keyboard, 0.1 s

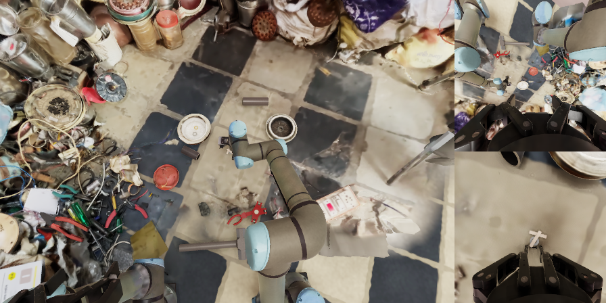R 47 1136 361, 0 100 0, 11 0 99, 26. L -239 427 -81, -6 88 47, -99 -1 -10, 87. Camera 1151, 0 95 31, 100 0 0

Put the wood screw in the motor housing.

R> x1
